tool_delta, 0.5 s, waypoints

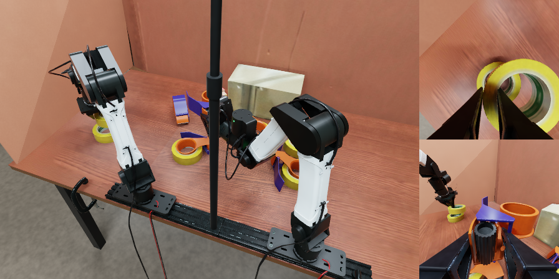R -6 537 723, -58 2 81, 81 -2 58, 40. L -449 625 842, -20 93 31, 87 2 49, 22. Camera 733, 0 67 74, 100 0 0

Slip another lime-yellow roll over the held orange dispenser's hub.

R500500500500500500460 L546667326488527535478
